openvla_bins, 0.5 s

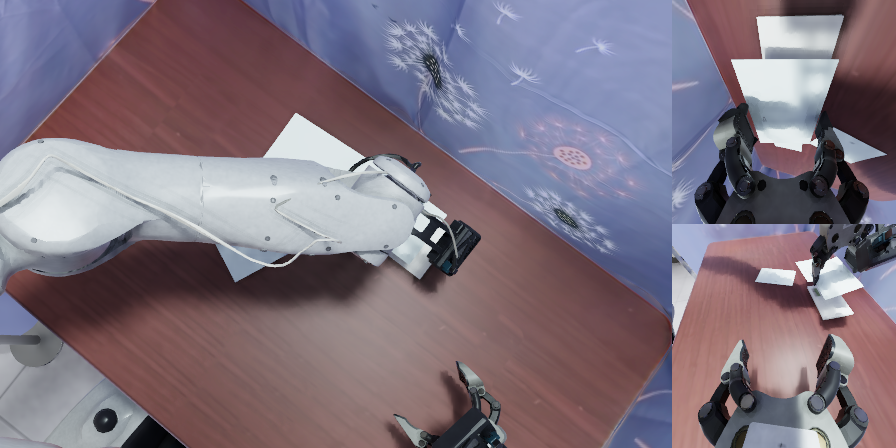R 120 219 826, -60 -65 47, 77 -62 14, 100. L 80 -17 911, 15 -1 99, -59 80 10, 84. Camera 956, 1 -19 -98

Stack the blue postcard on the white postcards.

128 128 128 128 128 128 211 136 132 131 128 128 128 162
